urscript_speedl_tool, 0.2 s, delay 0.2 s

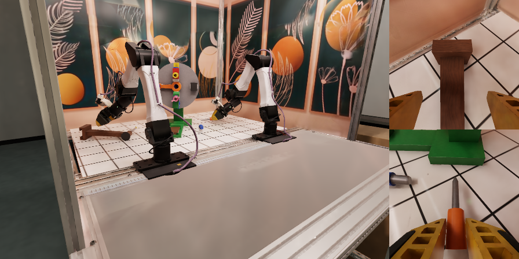R 120 289 1343, -80 59 -4, -5 0 100, 21. L -456 244 1031, -75 66 4, 5 0 100, 75. Camera 328, 0 26 96, 100 0 0

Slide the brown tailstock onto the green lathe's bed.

speedl(in_tool([0.000, 0.000, 0.000, 0.00, 0.00, 0.00]), a=5) # right
rq_move(231) # right
speedl(in_tool([0.002, -0.003, 0.011, 0.00, 0.00, 0.00]), a=5) # left
rq_move(48) # left
